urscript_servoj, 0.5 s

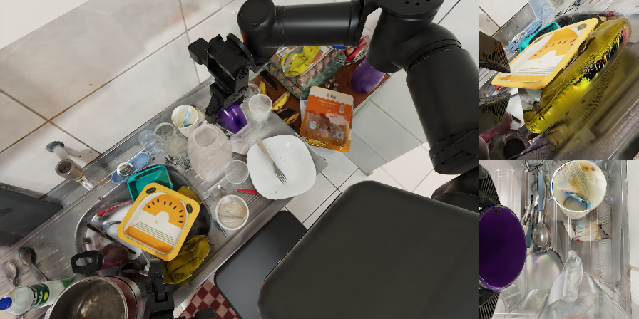R joints -86 -42 93 -82 -158 49 -69, 477 -177 258, 5 3 -100, 1 -100 -3, 86. L joints 32 82 -44 -136 -84 49 -22, 294 272 174, 77 -15 -62, -36 71 -61, 27. Camera 175 43 925, 24 -22 -95, -67 -75 0
servoj([-1.5016, -0.7332, 1.6167, -1.4230, -2.7630, 0.8511, -1.2030]) # right
rq_move(24) # right
servoj([0.5597, 1.4299, -0.7748, -2.3722, -1.4740, 0.8494, -0.3878]) # left
rq_move(182) # left

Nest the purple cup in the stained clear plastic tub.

servoj([-1.4176, -1.2305, 1.4919, -2.2289, -2.4062, 0.6938, -0.9707]) # right
rq_move(73) # right
rq_move(180) # left
